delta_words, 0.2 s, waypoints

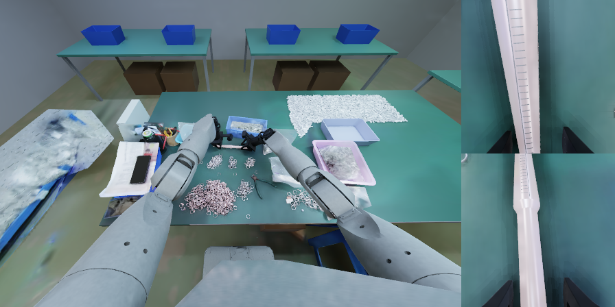R 78 743 576, -72 67 15, 19 -2 98, 34. L -75 749 584, 18 98 -6, -17 -3 -98, 33. Base. Camera 763, 0 82 57, 100 0 0

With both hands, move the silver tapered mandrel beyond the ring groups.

R near 1 tipaway 0 open 1 L up 1 away 1 tipaway 0 open 2 B500500500
